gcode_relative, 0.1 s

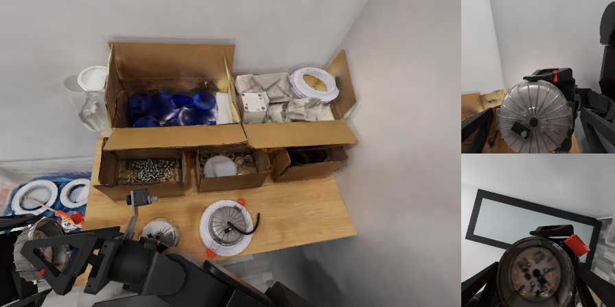R 301 53 152, 33 94 11, 25 2 -97, 81. L 289 75 149, 9 -86 50, -95 -22 -21, 98. Camera 237 -144 503, 47 -19 -86, -14 -98 14

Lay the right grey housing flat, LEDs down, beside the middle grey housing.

T1 G91 G1 X0.0 Y0.0 Z0.0 A0.0 B0.0 C0.0 S40.7
T2 G91 G1 X0.1 Y0.1 Z0.9 A0.0 B0.0 C0.0 S98.8
